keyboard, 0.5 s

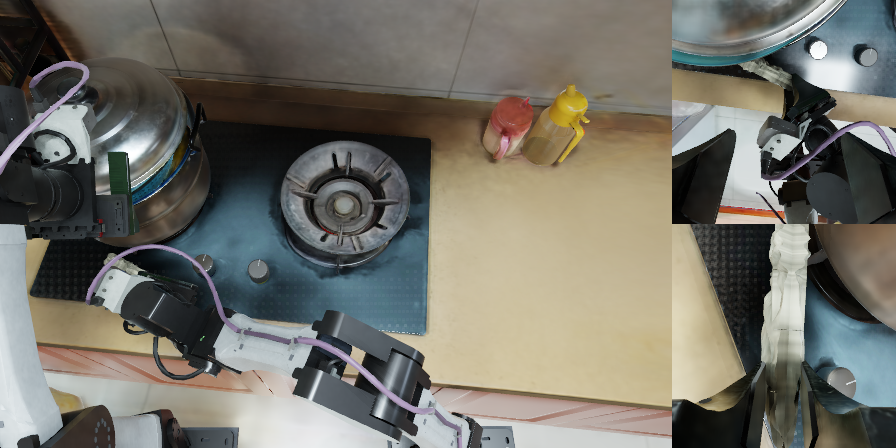R -300 817 275, -65 50 57, 44 -37 82, 25. L -312 581 288, 1 88 48, 100 -2 2, 87. Camera 895, 0 90 44, 100 0 0

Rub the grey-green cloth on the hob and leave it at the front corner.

R> a69 f8 w21 i8 q6 l3 x25
